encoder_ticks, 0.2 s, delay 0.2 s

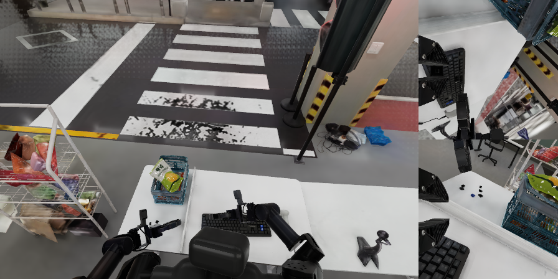R joints -36 -32 49 -83 -79 52 17, 417 24 144, 6 86 -51, 47 -48 -74, 24. L joints 21 51 -3 -101 76 28 -33, 366 221 151, 53 -78 -33, -34 -55 76, 15. Camera -101 31 1332, 69 3 -72, 6 -100 2
1637,1681,2601,1105,1153,2639,2243,24,2286,2631,2013,895,2908,2367,1674,15

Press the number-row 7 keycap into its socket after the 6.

1651,1711,2634,1125,1217,2544,2412,24,2195,2583,1958,970,2890,2349,1520,0
